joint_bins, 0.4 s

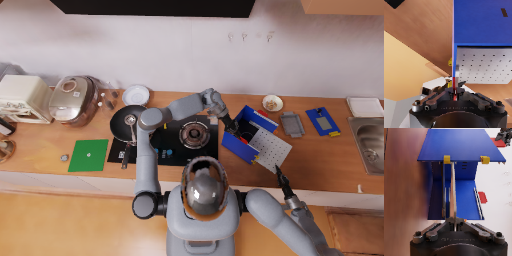R joints 33 -43 -124 101 -51 16 56, 254 -460 73, 97 22 2, -1 0 100, 4. L joints 146 84 -99 -66 108 -1 -68, 378 -239 209, -50 -58 -64, 76 -65 0, 6. Camera -138 24 1257, 49 1 -87, -2 -100 -2

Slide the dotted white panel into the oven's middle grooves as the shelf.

139 135 114 146 133 105 110 0 128 128 128 128 128 128 128 0
